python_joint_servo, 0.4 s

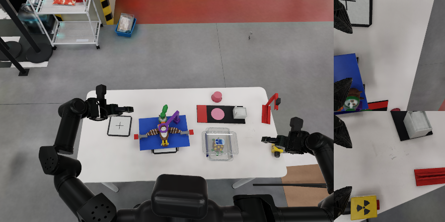R joints 4 -87 5 -83 -115 57 -13, 385 -536 102, 32 13 -94, -31 -92 -23, 71. L joints -67 47 -50 -61 106 72 9, 570 230 156, 30 -56 -77, -9 -82 56, 80. Camera 1 41 1280, 45 -2 -89, -3 -100 1
right.servo_j([0.073, -1.510, 0.079, -1.444, -2.014, 0.994, -0.221])
right.gripper.move(0.071)
left.servo_j([-1.161, 0.816, -0.879, -1.065, 1.858, 1.256, 0.161])
left.gripper.move(0.080)

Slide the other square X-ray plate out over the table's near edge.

right.servo_j([-0.111, -1.421, 0.163, -1.370, -1.816, 1.082, -0.237])
right.gripper.move(0.072)
left.servo_j([-1.197, 0.750, -0.944, -1.009, 1.717, 1.216, 0.173])
